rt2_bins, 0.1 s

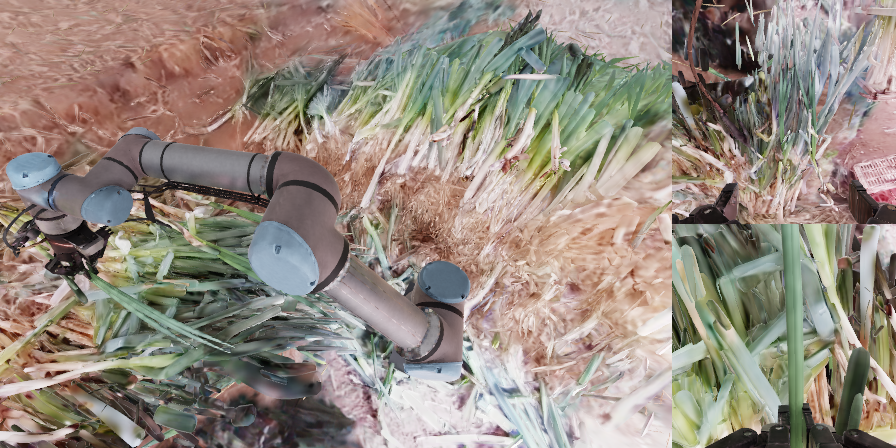R 743 -56 621, 9 20 -98, -1 98 20, 12. L 376 503 854, 52 -2 -85, 3 100 0, 88. Camera 24 8 1361, 30 -52 -80, -87 -50 0

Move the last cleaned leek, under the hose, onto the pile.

0 123 106 129 127 129 136 255 128 128 128 128 128 128 0
